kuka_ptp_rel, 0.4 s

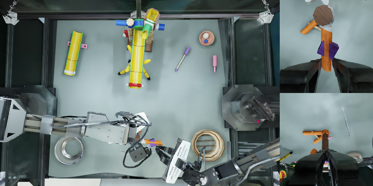R joints 37 4 23 -41 52 -95, -155 -74 132, 24 52 -82, -91 42 0, 0. L joints -9 17 -5 1 79 53, -52 43 137, 4 1 -100, -46 89 -1, 15. Camera 3 -2 854, 7 0 -100, 0 -100 0

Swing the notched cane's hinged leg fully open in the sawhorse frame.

R: PTP_REL {A1 -6.61, A2 -5.15, A3 6.35, A4 1.95, A5 -8.71, A6 -12.59}
L: GRIP(0.0)
